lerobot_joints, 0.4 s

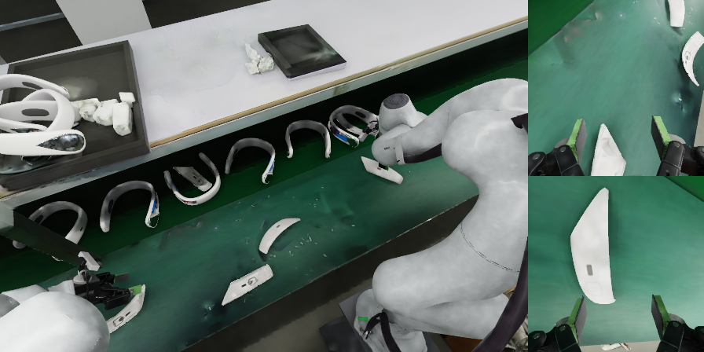R joints -41 19 5 -129 -41 147 -25, 426 -637 80, -10 -33 -94, 43 -87 25, 77. L joints 13 14 23 -138 -50 112 123, 394 373 101, 10 -73 -68, -79 -47 39, 77. Camera 84 86 952, 48 -23 -85, -43 -90 0
{"right_j1.pos": -41.3, "right_j2.pos": 18.6, "right_j3.pos": 5.2, "right_j4.pos": -128.9, "right_j5.pos": -41.4, "right_j6.pos": 147.1, "right_j7.pos": -25.3, "right_grip.pos": 88, "left_j1.pos": 12.8, "left_j2.pos": 14.0, "left_j3.pos": 22.7, "left_j4.pos": -137.7, "left_j5.pos": -49.7, "left_j6.pos": 112.0, "left_j7.pos": 122.8, "left_grip.pos": 88}

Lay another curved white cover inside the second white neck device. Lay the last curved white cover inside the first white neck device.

{"right_j1.pos": -38.5, "right_j2.pos": 18.5, "right_j3.pos": 4.6, "right_j4.pos": -128.3, "right_j5.pos": -44.4, "right_j6.pos": 142.0, "right_j7.pos": -22.5, "right_grip.pos": 88, "left_j1.pos": 15.1, "left_j2.pos": 12.2, "left_j3.pos": 25.9, "left_j4.pos": -139.2, "left_j5.pos": -42.4, "left_j6.pos": 118.1, "left_j7.pos": 132.1, "left_grip.pos": 88}
